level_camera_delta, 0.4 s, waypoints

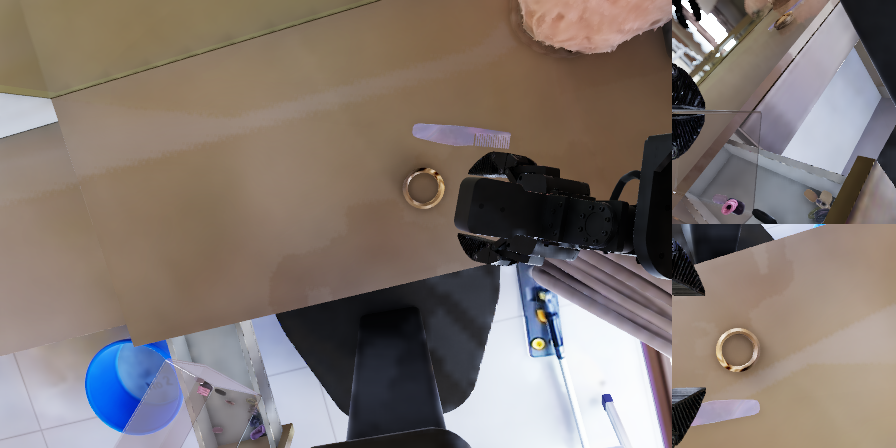R 113 715 -83, -40 92 -2, 15 9 98, 71. L -227 753 -463, 22 53 82, -72 65 -23, 3. Camera 855, -7 99 -15, 100 8 0

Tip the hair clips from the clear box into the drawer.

R500500500500500500501 L508506494510503508497
